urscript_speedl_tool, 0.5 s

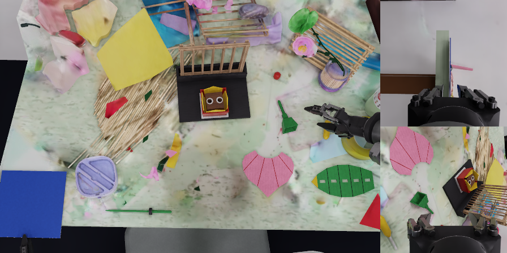R 335 1145 367, -58 70 40, -62 -71 34, 77. L -474 1323 53, -16 0 99, 0 -100 0, 30. Camera 1326, 0 96 28, 100 0 0

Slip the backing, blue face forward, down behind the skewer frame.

speedl(in_tool([0.000, 0.000, 0.000, 0.00, 0.00, 0.00]), a=5) # right
rq_move(32) # right
speedl(in_tool([0.000, 0.000, 0.016, 0.00, -0.01, 0.00]), a=5) # left
rq_move(255) # left
